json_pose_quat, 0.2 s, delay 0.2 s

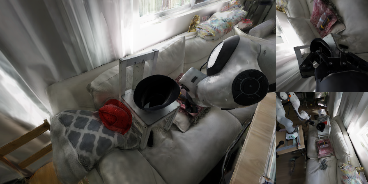R 429 105 405, 51 -44 -73, -49 55 -68, 59. Camera 273 534 843, 53 -50 -69, -73 -68 -7
{"arm": {"position": [0.429, 0.105, 0.405], "rotation": [0.167, -0.348, 0.864, -0.324], "gripper": 0.059}}

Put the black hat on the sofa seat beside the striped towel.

{"arm": {"position": [0.453, 0.152, 0.385], "rotation": [0.200, -0.409, 0.813, -0.362], "gripper": 0.060}}
